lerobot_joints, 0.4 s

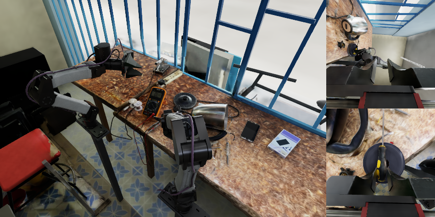R joints 53 88 47 -50 42 94, 209 -187 50, 52 -41 -75, -64 -76 -3, 31. L joints 1 50 37 9 53 -90, 252 166 322, 61 -79 -4, 7 0 100, 34. Camera -278 -458 853, 54 48 -70, 67 -75 0
{"right_j1.pos": 52.7, "right_j2.pos": 87.9, "right_j3.pos": 46.9, "right_j4.pos": -50.2, "right_j5.pos": 41.7, "right_j6.pos": 94.1, "right_grip.pos": 36, "left_j1.pos": 0.7, "left_j2.pos": 50.4, "left_j3.pos": 37.4, "left_j4.pos": 8.6, "left_j5.pos": 53.1, "left_j6.pos": -89.8, "left_grip.pos": 39}

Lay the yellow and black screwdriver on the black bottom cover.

{"right_j1.pos": 53.0, "right_j2.pos": 87.0, "right_j3.pos": 48.4, "right_j4.pos": -52.6, "right_j5.pos": 41.7, "right_j6.pos": 94.5, "right_grip.pos": 55, "left_j1.pos": 0.7, "left_j2.pos": 50.4, "left_j3.pos": 37.4, "left_j4.pos": 8.6, "left_j5.pos": 53.1, "left_j6.pos": -89.8, "left_grip.pos": 41}
